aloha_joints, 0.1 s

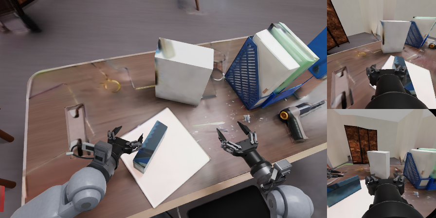R joints -98 61 71 135 40 -35 -27, 417 -322 230, 92 26 -28, 28 -96 3, 90. L joints 48 -49 12 -137 -74 42 -57, 436 34 144, 75 -37 -55, -39 -92 8, 90. Camera 152 3 853, 47 -12 -87, -6 -99 11
[0.832, -0.862, 0.203, -2.391, -1.288, 0.732, -0.996, 1.00, -1.704, 1.058, 1.233, 2.356, 0.693, -0.620, -0.473, 1.00]

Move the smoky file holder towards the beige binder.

[0.605, -0.866, 0.384, -2.408, -1.526, 0.728, -1.203, 1.00, -1.704, 1.058, 1.233, 2.356, 0.693, -0.620, -0.473, 1.00]
